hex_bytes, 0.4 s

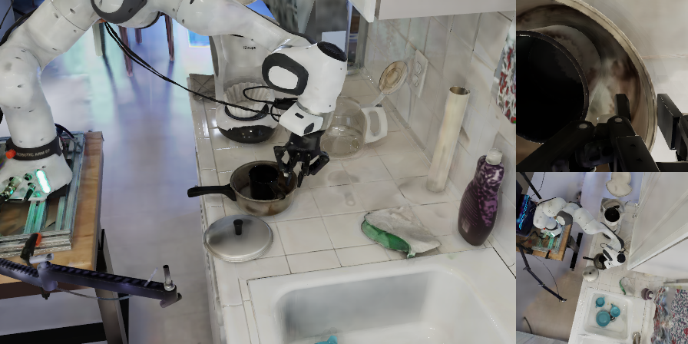R 86 820 1092, -21 98 -2, 97 21 9, 21. Camera 870, 0 59 81, 100 0 0

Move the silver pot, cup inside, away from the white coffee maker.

7FA8037FD7ED7FE80FFEE
